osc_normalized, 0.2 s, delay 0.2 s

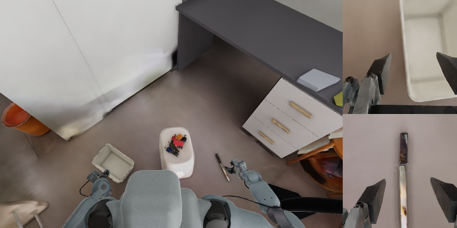R 323 -495 136, 48 17 -86, 35 -94 0, 59. L 248 413 249, 41 31 -86, 77 -62 14, 59. Camera -6 -44 1542, 49 -1 -87, -1 -100 1

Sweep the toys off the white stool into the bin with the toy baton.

[0.009, 0.019, -0.104, 0.000, 0.013, 0.000, -0.06, 0.038, 0.024, -0.129, 0.000, 0.000, 0.000, -0.12]
